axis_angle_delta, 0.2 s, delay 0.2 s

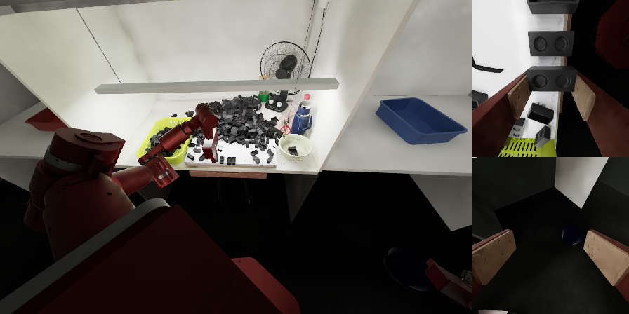R 592 -396 -26, 76 2 -65, 3 -100 0, 74. L 425 536 33, 0 0 -100, -79 -61 0, 42. Base. Head 42 50. Camera 110 51 663, 46 47 -75, 66 -74 -6

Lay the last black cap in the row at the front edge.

right position: 0.0 0.0 0.0
left position: 0.0 0.0 -1.4; rotation: 0.45 0.72 0.52 0.1; gripper: 3.0
base: 0.0 0.0 0.0
